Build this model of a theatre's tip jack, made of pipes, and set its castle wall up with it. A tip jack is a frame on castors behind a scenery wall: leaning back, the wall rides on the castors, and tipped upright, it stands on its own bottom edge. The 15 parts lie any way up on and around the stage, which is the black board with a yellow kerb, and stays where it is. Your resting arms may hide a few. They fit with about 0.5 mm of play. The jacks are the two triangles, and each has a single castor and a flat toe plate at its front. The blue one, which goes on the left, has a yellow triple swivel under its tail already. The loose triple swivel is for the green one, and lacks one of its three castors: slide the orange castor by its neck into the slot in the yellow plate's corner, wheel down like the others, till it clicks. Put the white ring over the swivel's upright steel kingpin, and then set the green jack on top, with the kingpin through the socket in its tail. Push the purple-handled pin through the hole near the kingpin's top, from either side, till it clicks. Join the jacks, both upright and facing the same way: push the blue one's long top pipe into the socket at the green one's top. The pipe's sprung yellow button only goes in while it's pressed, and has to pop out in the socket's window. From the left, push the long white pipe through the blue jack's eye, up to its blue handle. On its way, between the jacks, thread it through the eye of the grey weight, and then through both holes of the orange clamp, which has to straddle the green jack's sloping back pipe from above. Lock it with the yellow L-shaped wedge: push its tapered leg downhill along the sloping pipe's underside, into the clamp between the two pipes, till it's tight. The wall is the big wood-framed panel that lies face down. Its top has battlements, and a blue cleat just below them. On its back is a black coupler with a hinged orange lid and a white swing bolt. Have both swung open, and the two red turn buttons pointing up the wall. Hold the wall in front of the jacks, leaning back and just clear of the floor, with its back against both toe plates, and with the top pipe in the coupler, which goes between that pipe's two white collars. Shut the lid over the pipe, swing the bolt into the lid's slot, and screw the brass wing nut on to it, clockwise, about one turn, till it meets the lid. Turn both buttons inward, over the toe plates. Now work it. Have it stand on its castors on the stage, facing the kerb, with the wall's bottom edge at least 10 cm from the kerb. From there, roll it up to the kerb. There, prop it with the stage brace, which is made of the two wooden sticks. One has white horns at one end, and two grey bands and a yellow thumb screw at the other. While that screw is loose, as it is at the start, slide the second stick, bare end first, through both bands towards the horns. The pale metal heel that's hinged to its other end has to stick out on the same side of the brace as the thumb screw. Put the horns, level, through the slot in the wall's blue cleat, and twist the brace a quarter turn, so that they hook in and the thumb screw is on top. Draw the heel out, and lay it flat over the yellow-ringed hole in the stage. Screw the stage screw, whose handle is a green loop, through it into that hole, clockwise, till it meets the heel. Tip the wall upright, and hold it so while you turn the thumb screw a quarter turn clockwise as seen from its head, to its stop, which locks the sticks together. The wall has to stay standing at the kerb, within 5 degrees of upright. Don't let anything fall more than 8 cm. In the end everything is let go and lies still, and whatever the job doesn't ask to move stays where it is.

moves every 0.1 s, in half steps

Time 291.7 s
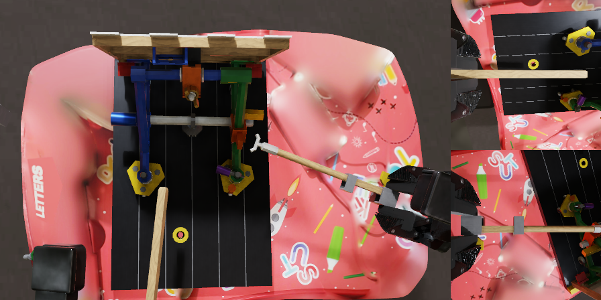C580 R571679262467593519537494593026e631576191 L486675221542590514591458498012e378597193

R499492512481564513490 L564474491501502478490
R505494512479568513490 L572476494501504476490
R505492512481566513490e494522508 L566482499501504480490
R509494512479566513490e494518506 L566488507501504478490
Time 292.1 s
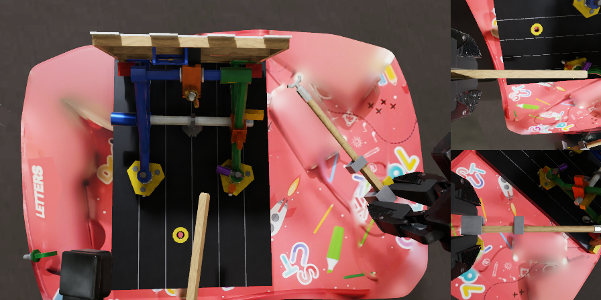C580 R570678263467592519576514563026e630583192 L500671220557581512582443496012e381602195

R511498511477572513490 L571490512501506474490
R508498510479564511490 L559494515501504478490
R510498507479564511490 L559494519501504478490e526534505
R506498506477572515490 L567496523501504476490e532540506
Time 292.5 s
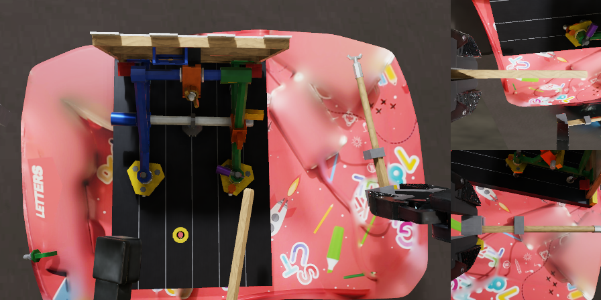C580 R570677264467592520594531514026e628588191 L514670222571570510571430493012e386608197

R508502506479564513490 L561496523501502478490
R491498518492536508490 L559496523503504478490
R466488536504518508490 L565498525503504476490
R454482536508510510490 L559498523501504478490
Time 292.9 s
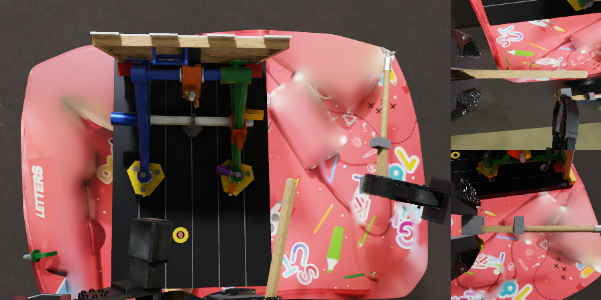C580 R567677267467591523592537488026e628591189 L526670226581558508559420492012e393615200

R454482536508508510490 L559498525501504480490
R458484536506510508490 L558498529501504484490
R460484532506508508490 L553496525501502486490
R471486523506506506490 L537496520501502490490e530522506
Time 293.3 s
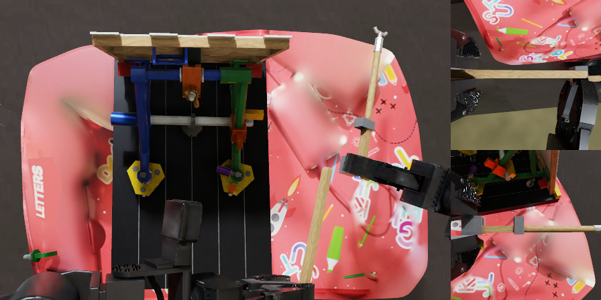C580 R559674274463588530589543484026e625597189 L538670230588547505547412490012e401620204

R475488521504506504490 L517498511
R475490519504504504490 L504496508
R475488517504504506490 L500496504
R481490515504504504490 L500496504
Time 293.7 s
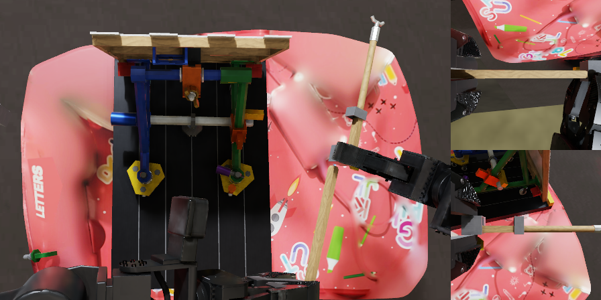C580 R554673278462586534587545481026e623601190 L539670231589546505546412490012e403622204

R485492513 L500494504
R487492511502502502490 L500494504
R487492513 L500496504
R485492511502502504490 L500498504
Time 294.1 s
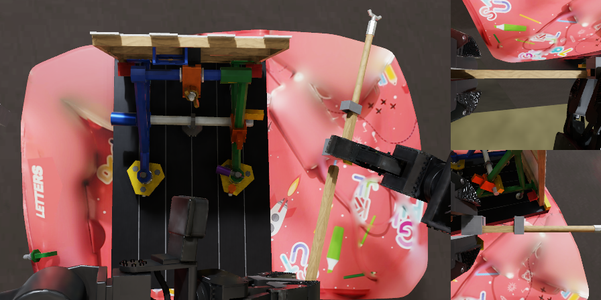C580 R552672280462585535586547480026e621603191 L539670231589546505546412490012e403622204

R487492511 L500498504
R494494506 L500496504
R498496504e496508496 L500496502
Re496508494 L500496502
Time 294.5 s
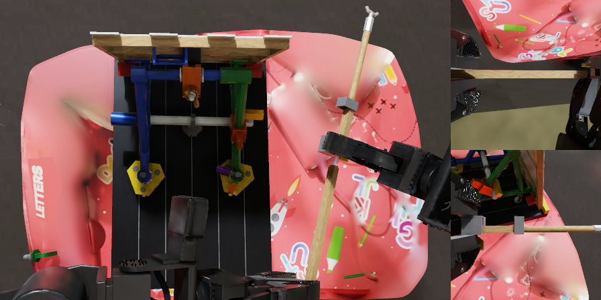C580 R550671281461585536586548480026e620604191 L539670231589546505546412490012e403621204

L500496504
R502498502 L500498504
L500498504
L500496502
R500496502 L500496502
R500496502 L500496504
L500498504
L500498504
L500498504
L500496502
L500496502
L498498508
L495500514500502498490
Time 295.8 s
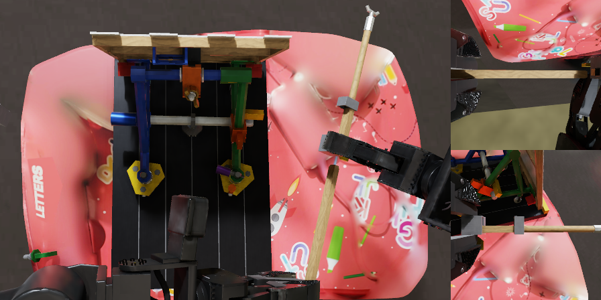C580 R551671281461585536586548480026e620605191 L539670232589546505546412490012e403621204

L495500516
L495500516502502498490
L495500514
L495500516500502498490
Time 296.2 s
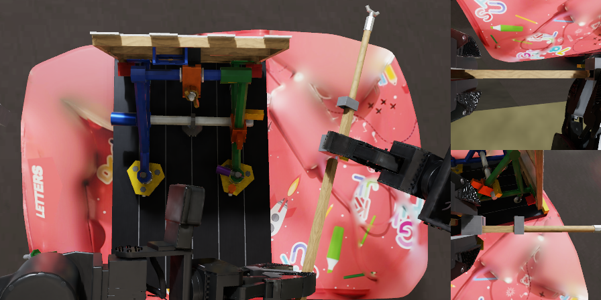C580 R551671281461585536586548480026e620605191 L538670234590544503544411489012e403621205

L497498510
L498498506
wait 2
L502498504
L502498508
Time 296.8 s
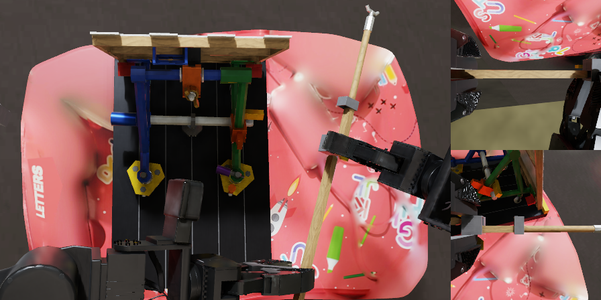C580 R551671281461585536586548480026e620605191 L538670235590544503544411489012e403620206

L502498510
L503500512
L502500510
L502498510
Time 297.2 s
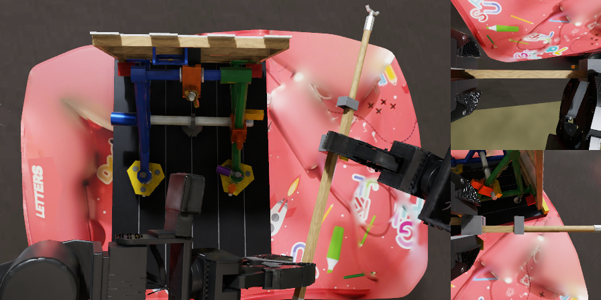C580 R551671281461585536586548480026e620605191 L538670237590544503544411489012e404620207

L502498510
L503498512
L503500512
L503500512
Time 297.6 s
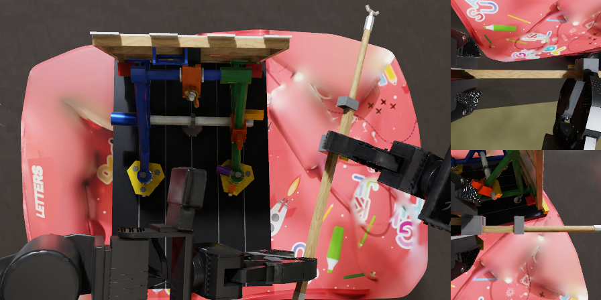C580 R551671281461585536586548480026e620605191 L539670239590544503544411489011e405620208

L502500506
hold
hold
hold
R500500500502500500505 L500500502500500502505
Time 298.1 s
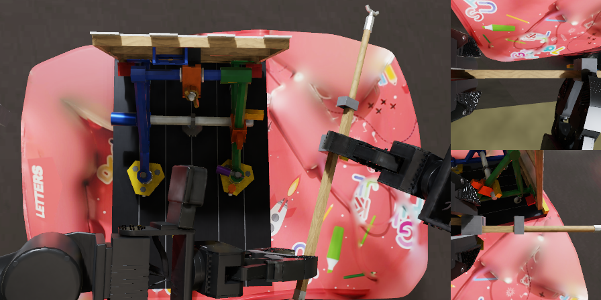C580 R551671281461585536586548480026e620605191 L539670239590544503544411489011e405620209

hold
hold
hold
hold
R500500494 L502498506
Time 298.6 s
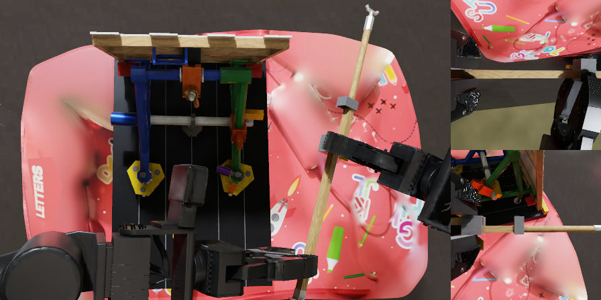C580 R551671281461584537586548481026e620605190 L539670240590544503544411489011e405620209

R497500488 L503498512
R495502484 L503500516
R495502484 L505500516
R495500484 L505500518
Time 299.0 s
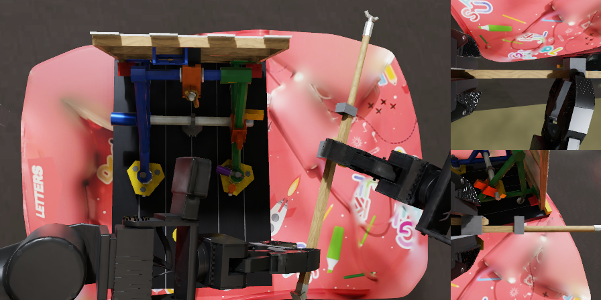C580 R550671278461584537586548481026e621604188 L540670242590545502545411489012e406620211

R495500484 L503500520
R497502484 L503500518
R497502482 L503500518
R497500486 L503500516
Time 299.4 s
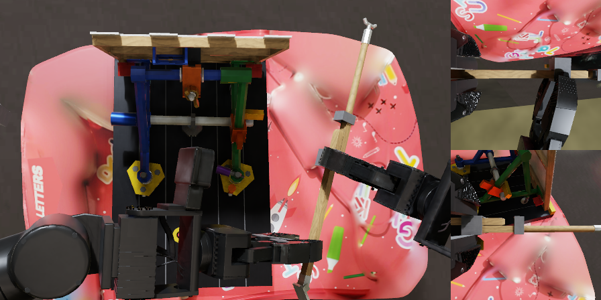C580 R549671275461584537586548481026e622603186 L540670245590544502544411489012e408620212

R498500490 L501500512
R498502492 L500500510
R500502492 L500500510
R500500492 L500500510
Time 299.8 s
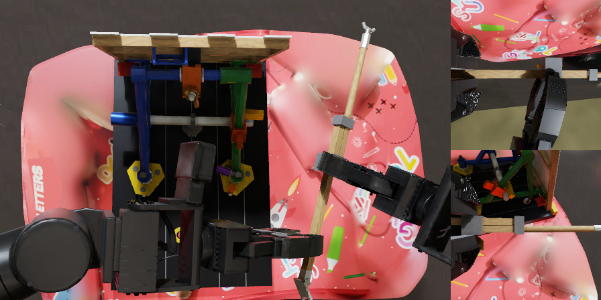C580 R549671274461584537586548481026e622603185 L541670246590544502544411489012e408620213

R500500494 L500500508
R498502494 L500500510
R498502492 L500500510
R495502484 L503500518
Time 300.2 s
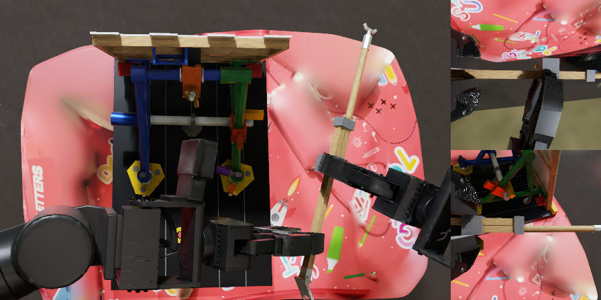C580 R549671273461584537586548481026e623602184 L541670247590545502544411489012e409620214

R493502476 L503500526
R495500478 L505498526
R495502478 L505500524
R495502480 L505500522
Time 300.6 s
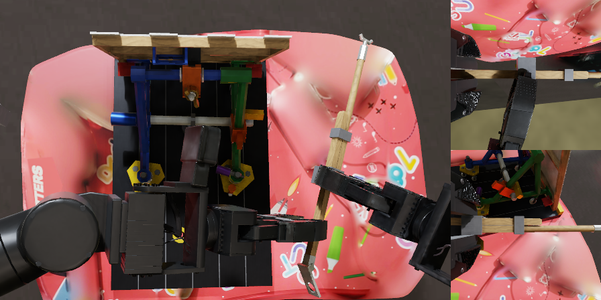C580 R548671269461584537586548481026e623601181 L542670252590544502544411489012e411619216

R495502480 L503500520
R495500484 L503498516
R495500486 L503500516
R497500486 L503500516
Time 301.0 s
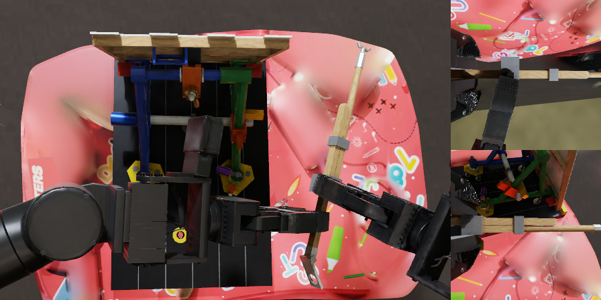C580 R547671266461584537586548481026e624600179 L543670254590544502544411489012e413619218

R495500484 L503500518
R495502488 L501500512
R498502494 L500500506
hold
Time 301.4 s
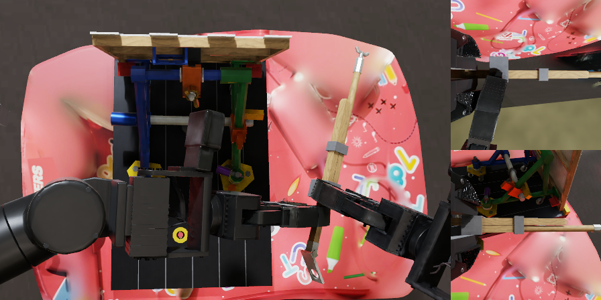C580 R547671264461584537586548481026e624600178 L543670256590544502544411489012e414619219

hold
hold
R500500500498500500514 L500500504502500500490
R500500500498500500510
R500502500500500500507
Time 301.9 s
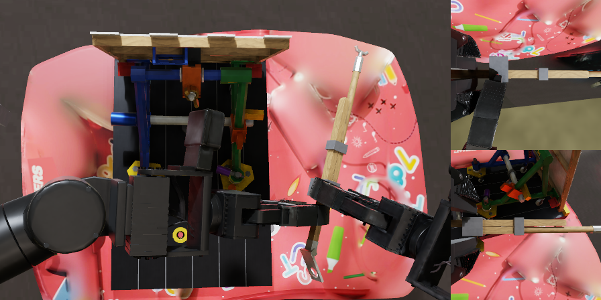C580 R546670265461584537585548481034e624600178 L543670256589545503545411488011e414619219

R502504498
R502504496
hold
hold
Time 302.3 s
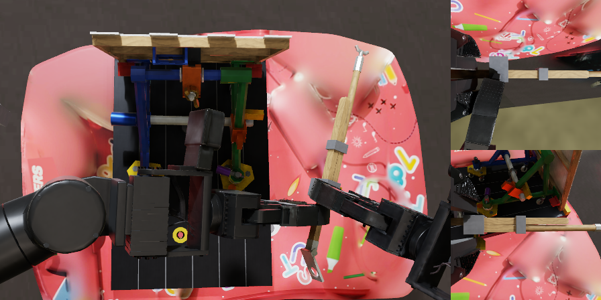C580 R546671264461584537585548481035e624599178 L543670256590544503545411488012e413619219

hold
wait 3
R501486512503498514500 L494494490498498490490
R503470522507496530500 L485488483497496480490
R511474527508498532509 L477494477495496478490
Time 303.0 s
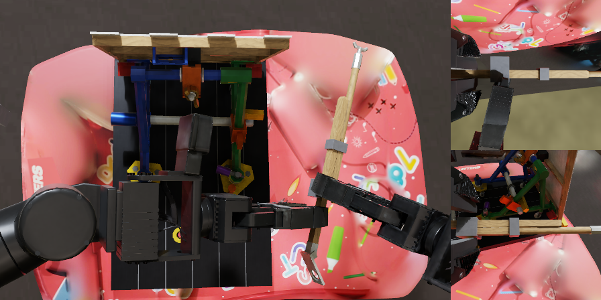C580 R545667267448576539578561485036e625598177 L542668255594535504535407490012e411620216

R509482528508498532509 L479496473493496478490
R500488510506496534506 L479494477495494478490
R494494492506496532500 L479494479495494476490
R489498483504496532500 L479494477495496476490
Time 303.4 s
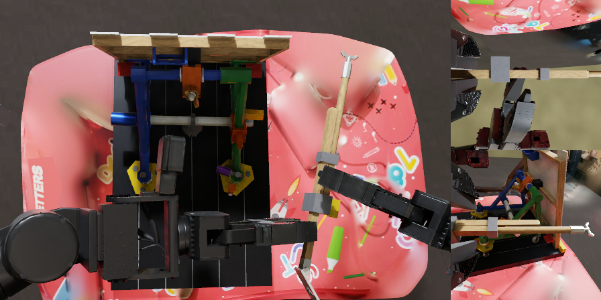C580 R544663268429558540560579492043e624599174 L538665250598517506518402494012e407621209

R485498481504496534500 L479496479495496478490
R485500483504496534500 L479496481493494480490
R483500479502496534500 L479496479493494478490
R479502481502496532494 L481496479495496480490
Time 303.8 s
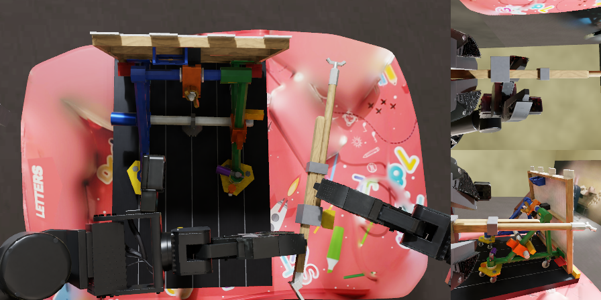C580 R540661264415537539539592497043e621603172 L535662246600501509501400498012e406623204

R477504485499496526494 L483500483495496484490
R477504489499496520495 L485500487495496486490e501512476
R482500493501498516493 L489502489496498490490
R486500493501498514494 L494500490498498492490
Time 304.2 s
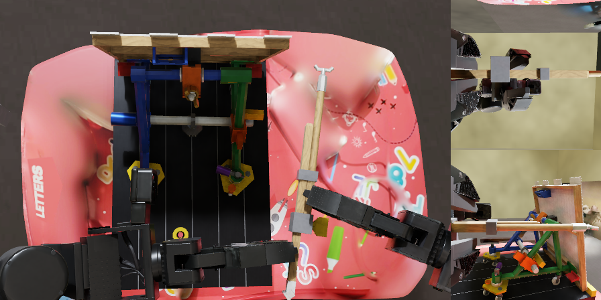C580 R536661262410523537525597499035e618608173 L532662243599491511491400500012e406625200

R488502493499498514500 L494496492498498492490
R488502493499500512500 L494498492498498492490
R486500493499498512500 L494498492498498492490
R488500495501498512500 L496500492498498494490
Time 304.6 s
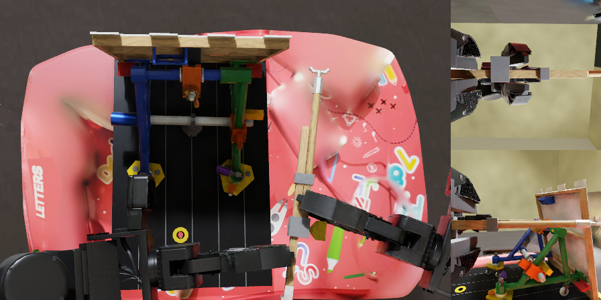C580 R533660261408515536516599499032e616611173 L531661242598486513485401501012e406625199

R494502498e490514499 L498502494
R498504498 L500502496
hold
hold
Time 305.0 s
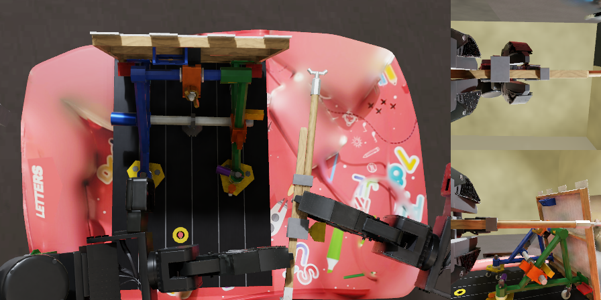C580 R532661260408513536514599499032e615612173 L531661242598485513485401501012e406626199

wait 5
R500498504500500498494
R502498508498500496494
R502496506500498498469
R500496504500498500472
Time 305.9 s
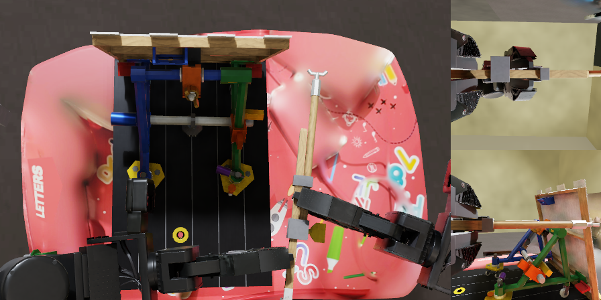C580 R533661262408515535515599498015e615612174 L531661242598485513485401501011e406626198

R500500500500500500482
R500500498500500500489
R498500498500500500489
R498500500500500500489
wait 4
L498500502500500500514
L500500502500500500511
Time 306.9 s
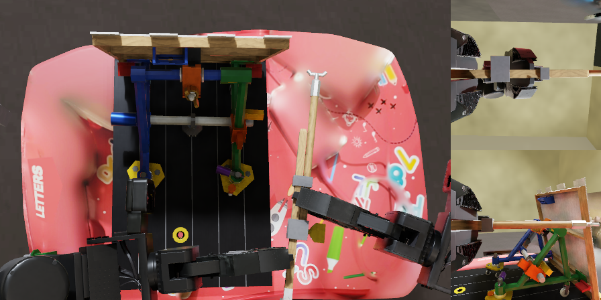C580 R533661261408515535516599498012e615612174 L531661241598485513485401501015e406626198

L500500502500500500509
hold
hold
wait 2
L478504497
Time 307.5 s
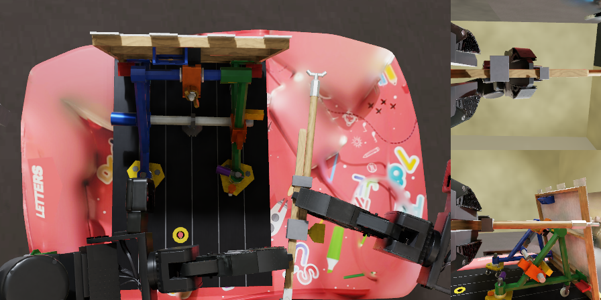C580 R533661261408515535516599498012e615612174 L530661241598485513484401501021e405625198

L456506494
L436512499508500506500
L430508503517500511500
L450504506512500509500
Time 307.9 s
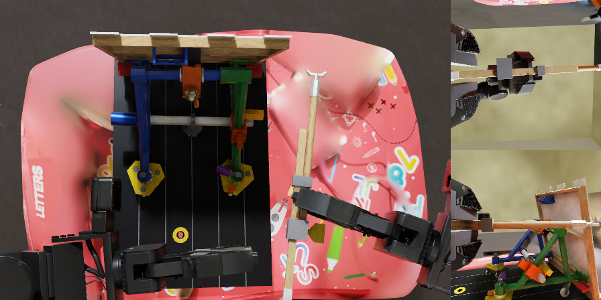C580 R533661261408515535515599498012e615612174 L519662242599488512489401495021e398621197

L459496520519500511500
L455492530529500519500
L444490545535498522500
L446488543535498520500e466468496
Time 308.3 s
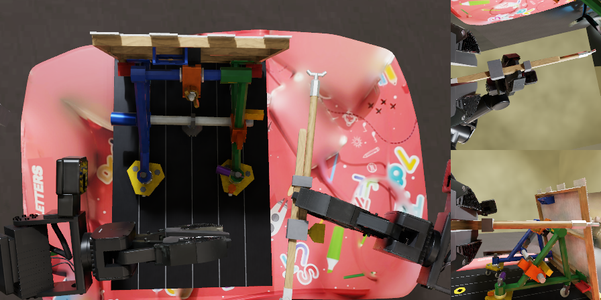C580 R533661261408515535515599498012e615613174 L509661248599499510501403475021e392614197

R472508497512496503490 L454490538529498519500e474474493
R444518493522492505490 L460490534525498517500
R437520491520492507490 L467492528521500513500
R440518493520492507490 L467492530523500513500
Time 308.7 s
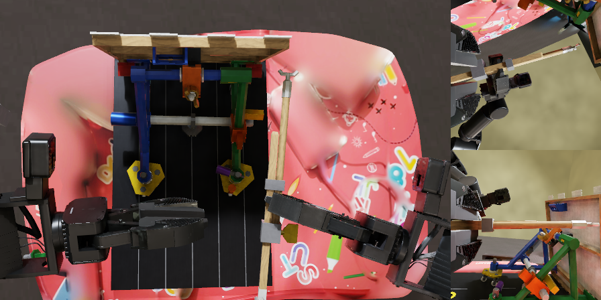C580 R523664260406507532512598514012e609619175 L502659254599508512512410458021e387609197

R438522493522492505490 L466492532525500515500
R439520491520492505490 L465492530521498515500
R440520493520492507490 L465490530523498515500
R436524493522492507490 L463490530525500515500
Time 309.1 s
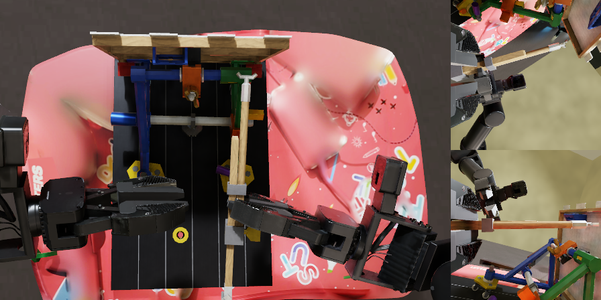C580 R510668259404498527506595531012e601626178 L495658260598516514521420444021e383604197

R440522493520492505490 L467490530521500513500
R440524495520492505490 L467492530521500513500
R436526499524492505490 L466492532525500515500
R440524497520492505490 L465490530523498515500
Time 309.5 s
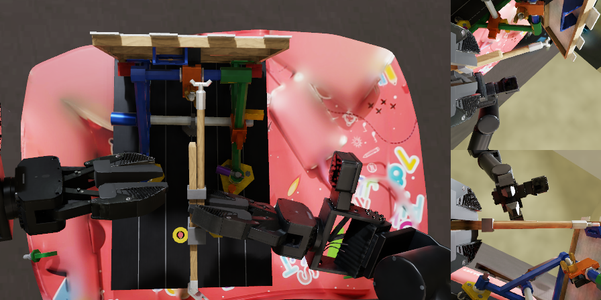C580 R497672258402490519500588548012e591631183 L488656266596524517529432432021e381600197

R455528520516494503490 L465490530523498515500
R462534544514494503490 L462490532525500515500
R472528545510496501490 L467492528521500513500
R487518523 L464490532525500515500
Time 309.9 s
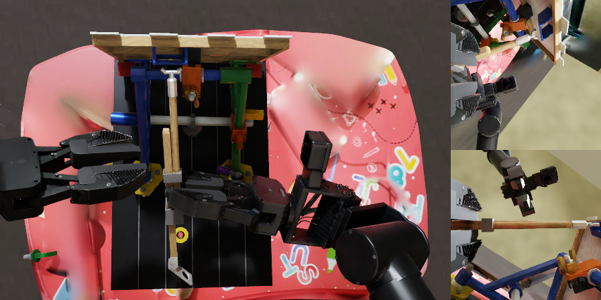C580 R490676264402486515496583556012e582635192 L481655272593530522535448423021e378596196

R500510504 L456488538531500518500
R500506498 L448486547533498522500
R500504498 L450486545533498522500
R500504498 L471490525519500511500
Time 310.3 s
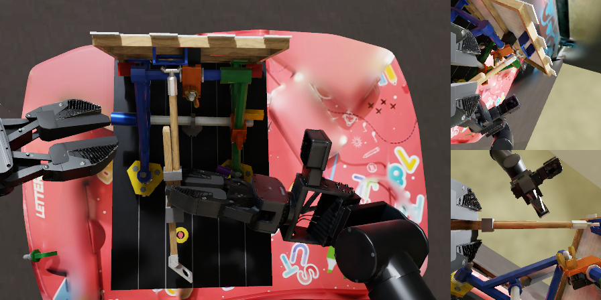C580 R490677265402486515496583556012e581635193 L472653281588537530542471414021e376592195

R500504498 L475492519516500509500
R500504498 L469494526521500513500
R500504498 L465494528519498513500
R500504498 L481494517510498507500
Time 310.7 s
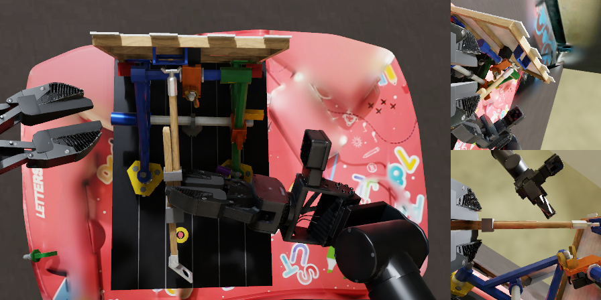C580 R490677265402486515497583556012e581635193 L467651285585540535544484411021e375590194

L485496511510500505500
L483496513512500507500e500502492
L481498513510500507500
L487498511506500506500
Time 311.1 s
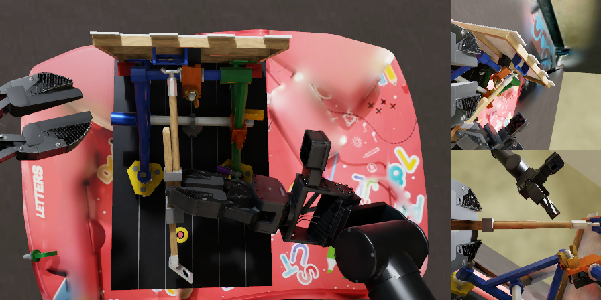C580 R490677265402486515497583555012e581635193 L464650288583541538544493410021e375590193

L488500509506500506500
L486498509508500506500
L485498511508500506500
L486498509506498504500
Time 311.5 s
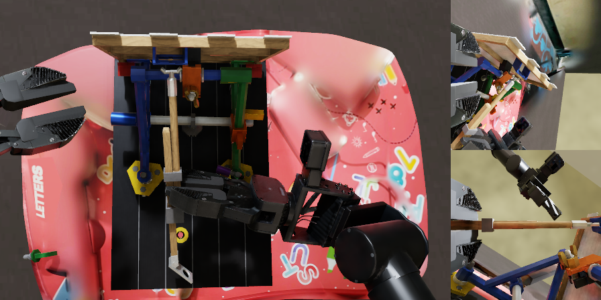C580 R490677264402486515497583555012e581635193 L462650290582542539544498410021e375590193

L492498504
hold
hold
hold
R500500504
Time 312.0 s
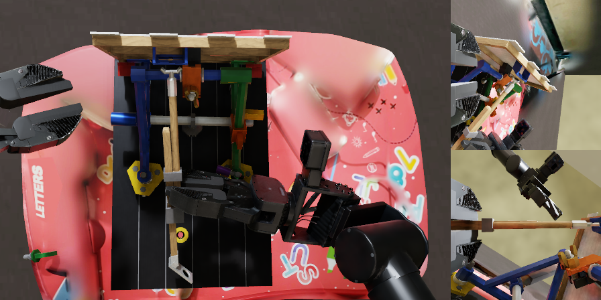C580 R490677265402486515497583555012e581635193 L461650290581542541545500411021e375589193

R500502508502500500490
R500500506
hold
hold
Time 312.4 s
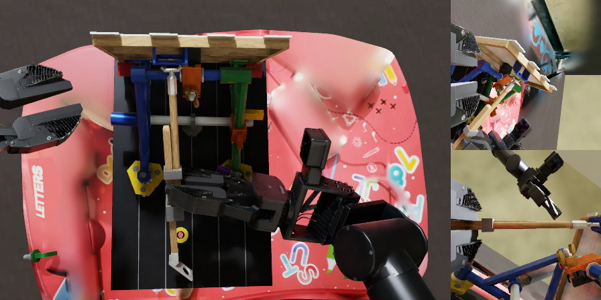C580 R490677265402486514497583556012e581635194 L461650290581542541545500411021e375589193

hold
R500498504
R500496508
R500494510
R500494510
R500496510
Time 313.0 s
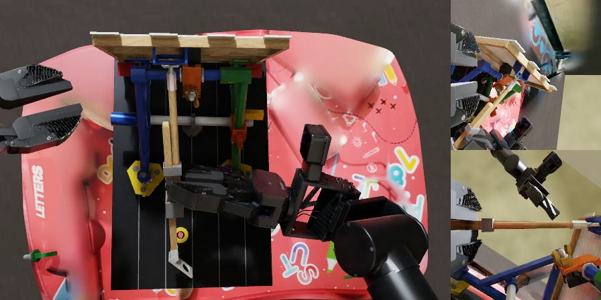C580 R490677267402486514497583556012e581635195 L461650290581542541545500411021e375589193

R500494510
R500494510
R501494512
R501492512
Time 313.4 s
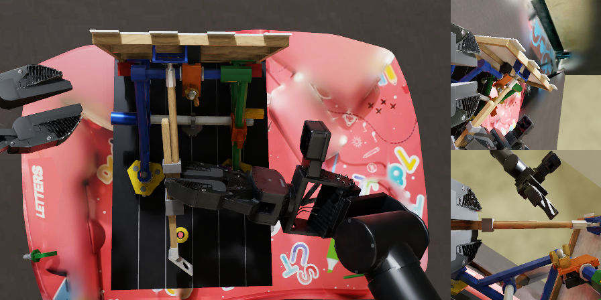C580 R489676268402486514496583556012e580634196 L461650290581542541545500411021e375589193

R501492514
R501492512
R500494510
R500494508
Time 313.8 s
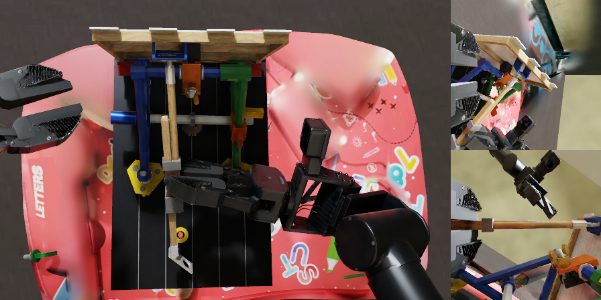C580 R489676268402487514497583556012e580634196 L461650290581542541545500411021e375589193

R502494508
R502494506
R502494506
R502494506
R500494506
R500494506
R502494506
R502494506
R502494506
R500494506
R502498502
R502500498
R502502496
R502506494
R502508492498500500490
